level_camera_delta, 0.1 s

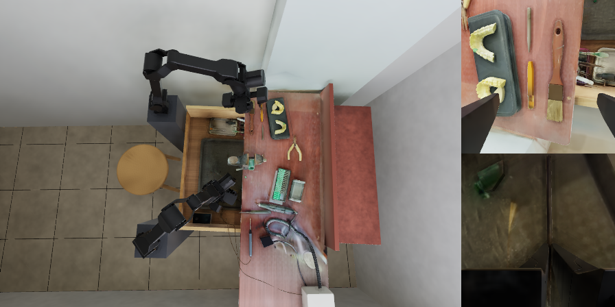R -22 1191 4, 31 95 -7, -47 9 -88, 2. L 79 918 377, 35 92 -18, -94 35 0, 85. Camera 1041, 0 98 18, 100 0 0

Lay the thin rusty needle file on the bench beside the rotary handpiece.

R495486500500500500498 L500500500500500500501
